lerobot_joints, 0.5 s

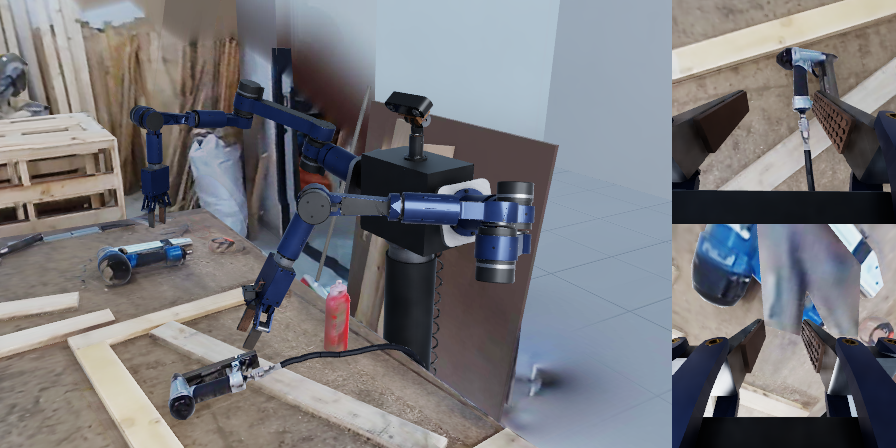R joints 10 23 -58 102 96 71, 557 -552 180, 4 -6 -100, -89 -46 -1, 38. L joints -14 42 -66 78 -66 161, 668 261 186, 44 -16 -88, -30 -95 3, 62. Torso joints 30. Base. Camera 1163 1271 841, -55 -76 -34, -81 58 0
{"right_j1.pos": 10.3, "right_j2.pos": 23.3, "right_j3.pos": -57.9, "right_j4.pos": 101.9, "right_j5.pos": 96.1, "right_j6.pos": 70.7, "right_grip.pos": 51, "left_j1.pos": -13.6, "left_j2.pos": 42.0, "left_j3.pos": -66.2, "left_j4.pos": 78.4, "left_j5.pos": -66.3, "left_j6.pos": 160.9, "left_grip.pos": 82, "t1.pos": 30.2, "forward.pos": 0.0, "left.pos": 0.0, "turn_left.pos": 0.0}

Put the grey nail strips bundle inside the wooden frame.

{"right_j1.pos": 11.5, "right_j2.pos": 45.3, "right_j3.pos": -60.9, "right_j4.pos": 103.4, "right_j5.pos": 90.2, "right_j6.pos": 43.7, "right_grip.pos": 32, "left_j1.pos": -13.6, "left_j2.pos": 42.0, "left_j3.pos": -66.2, "left_j4.pos": 78.4, "left_j5.pos": -66.3, "left_j6.pos": 160.9, "left_grip.pos": 85, "t1.pos": 30.2, "forward.pos": 0.0, "left.pos": 0.0, "turn_left.pos": 0.0}
